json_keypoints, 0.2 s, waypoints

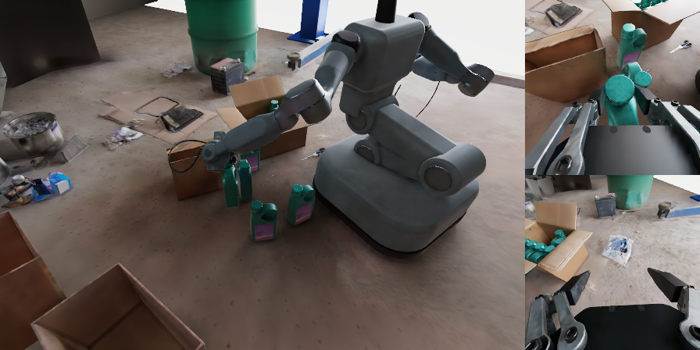R 297 -337 361, 78 20 -59, 25 -97 -1, 101. L 171 639 282, 56 -41 -71, -59 -81 0, 48. Camera -709 1080 1105, 60 -43 -68, -58 -81 0
{"right": {"points": [203.4, -361.9, 432.3, 281.6, -278.6, 361.5, 311.7, -396.2, 360.4]}, "left": {"points": [103.3, 689.2, 367.7, 150.9, 612.0, 282.1, 190.9, 666.8, 281.9]}}

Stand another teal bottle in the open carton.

{"left": {"points": [105.4, 687.8, 441.4, 166.0, 627.9, 356.0, 180.7, 648.0, 356.1]}}
